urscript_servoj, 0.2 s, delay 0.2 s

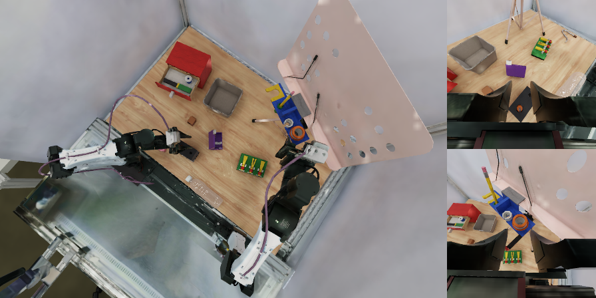R joints 7 83 107 -38 -10 -2, 411 -226 434, 93 28 -25, 29 -96 0, 53. L joints -37 42 25 0 8 0, 225 108 178, 68 -68 -28, -70 -71 4, 42. Camera 170 -107 1087, 13 8 -99, 60 -80 1
servoj([0.1294, 1.4529, 1.8658, -0.6595, -0.1701, -0.0364]) # right
rq_move(106) # right
servoj([-0.6510, 0.7275, 0.4421, 0.0085, 0.1380, 0.0033]) # left
rq_move(137) # left

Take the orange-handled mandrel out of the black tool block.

rq_move(110) # right
servoj([-0.7524, 0.4332, 0.5250, -0.5533, -0.0229, -0.0343]) # left
rq_move(174) # left
